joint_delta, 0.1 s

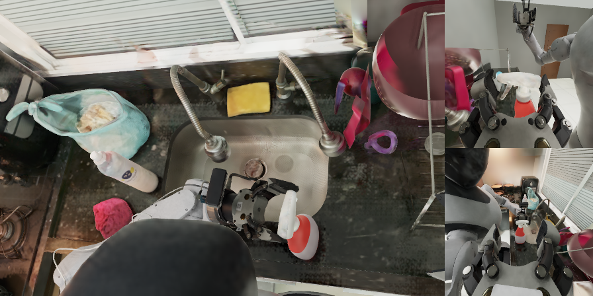R joints -98 -19 154 -117 65 -37 78, 222 -250 481, 14 99 -5, 99 -14 0, 81. L joints 53 -47 -35 -115 41 -40 21, 270 -43 276, -9 -91 40, -99 10 1, 87. Camera 146 -180 978, 31 35 -88, 12 -94 -33

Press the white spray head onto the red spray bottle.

R500500500500500500500499 L506499508510514502496473
